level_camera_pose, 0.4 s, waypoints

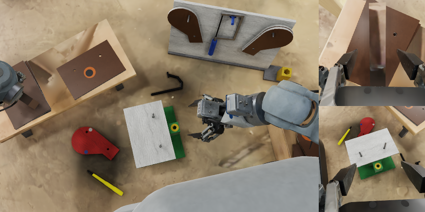R 85 910 172, -62 79 4, 6 0 100, 80. L -463 1007 289, -29 94 19, 56 0 83, 69. Camera 1191, 0 97 23, 100 0 0
R521727293438579504506500600080 L384752322471594519556500583069

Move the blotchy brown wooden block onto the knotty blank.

L384758322471594519556500583070
